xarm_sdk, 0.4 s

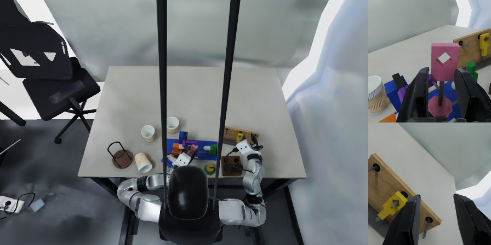R 331 -261 194, 98 2 -18, 14 -71 69, 31. L 269 -9 178, 84 -54 -7, -54 -82 -17, 25. Camera -117 3 1061, 51 3 -86, 3 -100 -2
right.set_servo_cartesian([330.7, -260.6, 193.7, 104.3, -44.7, 81.0])
right.set_gripper_position(317)
left.set_servo_cartesian([269.1, -9.4, 178.0, -112.4, -79.2, -100.4])
left.set_gripper_position(254)

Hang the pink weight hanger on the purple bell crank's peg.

right.set_servo_cartesian([330.7, -260.8, 193.5, 104.4, -44.7, 81.0])
right.set_gripper_position(327)
left.set_servo_cartesian([268.0, -15.4, 141.9, -95.4, -86.5, -99.5])
left.set_gripper_position(129)
